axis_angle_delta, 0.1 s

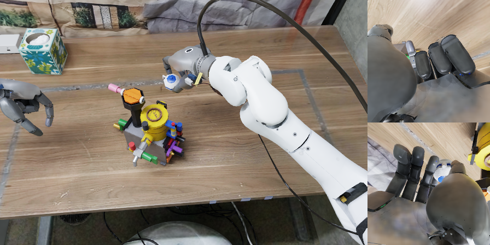R 573 -20 237, 6 58 -81, 96 18 20, 39, tips -71 139 237, -71 192 235, -92 134 186, -105 129 163, -107 127 139. L 460 322 210, -46 -13 -88, 88 -18 -43, 30, tips -72 140 219, -70 182 220, -36 153 135, -15 153 131, 1 157 123. Camera 23 -17 876, 55 -3 -84, -5 -100 0

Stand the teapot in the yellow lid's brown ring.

right position: -2.4 2.6 1.2; rotation: 0.57 0.66 -0.49 5.2; gripper: 0.0; index: 0.0 0.0 0.0; ring: 0.0 0.0 0.0
left position: 0.0 0.0 0.0; gripper: 3.3; thumb: 0.0 0.0 0.0; index: 0.0 0.0 0.0; middle: 0.0 0.0 0.0; little: 0.0 0.0 0.0
